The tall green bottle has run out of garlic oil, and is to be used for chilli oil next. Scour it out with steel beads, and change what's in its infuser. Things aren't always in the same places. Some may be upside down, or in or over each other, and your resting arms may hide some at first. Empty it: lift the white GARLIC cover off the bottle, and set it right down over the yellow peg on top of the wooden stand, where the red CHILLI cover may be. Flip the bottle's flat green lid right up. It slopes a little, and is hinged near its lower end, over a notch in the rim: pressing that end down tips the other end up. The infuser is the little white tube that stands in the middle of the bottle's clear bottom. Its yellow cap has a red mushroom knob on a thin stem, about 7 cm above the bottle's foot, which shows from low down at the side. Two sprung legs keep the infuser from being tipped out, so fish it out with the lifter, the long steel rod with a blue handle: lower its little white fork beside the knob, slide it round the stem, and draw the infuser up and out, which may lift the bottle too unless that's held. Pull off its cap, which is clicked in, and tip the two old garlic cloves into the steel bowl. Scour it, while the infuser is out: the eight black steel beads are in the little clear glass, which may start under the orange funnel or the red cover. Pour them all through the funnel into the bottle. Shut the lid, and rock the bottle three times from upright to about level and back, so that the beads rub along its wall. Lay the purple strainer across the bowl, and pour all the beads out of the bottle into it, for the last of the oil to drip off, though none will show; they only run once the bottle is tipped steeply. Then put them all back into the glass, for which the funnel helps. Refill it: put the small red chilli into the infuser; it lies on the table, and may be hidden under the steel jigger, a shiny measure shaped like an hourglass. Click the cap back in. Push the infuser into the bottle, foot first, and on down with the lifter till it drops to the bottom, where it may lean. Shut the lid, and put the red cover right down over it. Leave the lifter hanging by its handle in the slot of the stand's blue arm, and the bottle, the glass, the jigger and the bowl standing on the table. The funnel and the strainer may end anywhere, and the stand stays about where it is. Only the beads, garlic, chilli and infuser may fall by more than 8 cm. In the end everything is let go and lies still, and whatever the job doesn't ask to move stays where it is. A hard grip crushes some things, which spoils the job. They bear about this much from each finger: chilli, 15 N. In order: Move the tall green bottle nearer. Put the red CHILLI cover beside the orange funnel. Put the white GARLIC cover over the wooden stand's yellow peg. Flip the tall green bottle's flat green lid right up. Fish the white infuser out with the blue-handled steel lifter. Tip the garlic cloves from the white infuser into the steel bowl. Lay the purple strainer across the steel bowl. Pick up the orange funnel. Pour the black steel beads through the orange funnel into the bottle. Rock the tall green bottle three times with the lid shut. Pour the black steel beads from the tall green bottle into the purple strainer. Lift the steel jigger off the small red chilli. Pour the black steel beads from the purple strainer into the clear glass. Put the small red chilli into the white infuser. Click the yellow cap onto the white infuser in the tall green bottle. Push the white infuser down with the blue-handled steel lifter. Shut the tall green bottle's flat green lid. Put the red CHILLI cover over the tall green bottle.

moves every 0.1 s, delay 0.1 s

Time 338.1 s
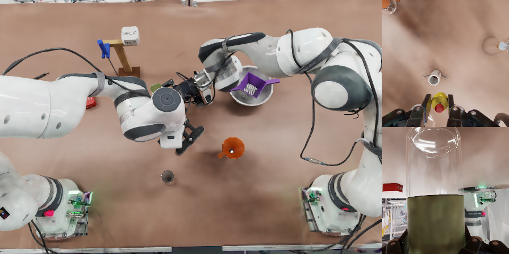C570 R459734355411523460541500409068e588635334 L480737324499600502432501427025e392600287

L516527504
L517524504
L518520504
L518519504
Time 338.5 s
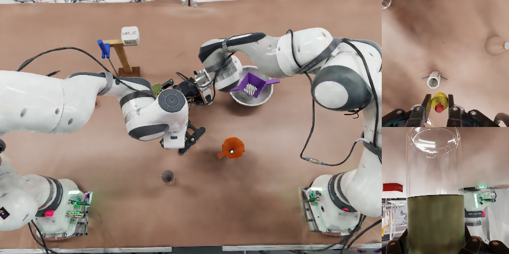C570 R459734355411523460541500409068e588635334 L480742324498600501432499427025e395602290

L518519504
L518520504
L518520503
L518517503
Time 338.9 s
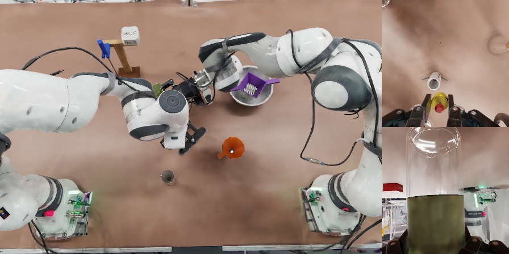C570 R459734355411523460541500409068e588635334 L480744324498600501432499427025e396603291

L518515502
L517513502
L517512502
L517511502
